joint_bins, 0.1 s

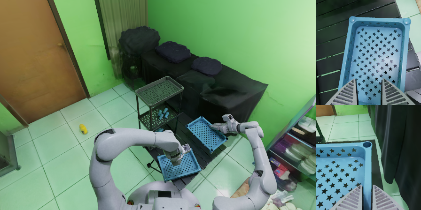R joints 10 -69 -40 -80 39 -52 59, 675 -355 156, 54 49 -68, 63 -77 -6, 13. L joints -102 15 119 -120 -157 47 23, 360 -57 178, 29 -15 -94, -87 -46 -20, 40. Camera -125 59 1187, 70 2 -72, 5 -100 2

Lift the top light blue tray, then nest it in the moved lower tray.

128 128 128 128 128 128 128 0 130 124 127 132 128 130 127 88
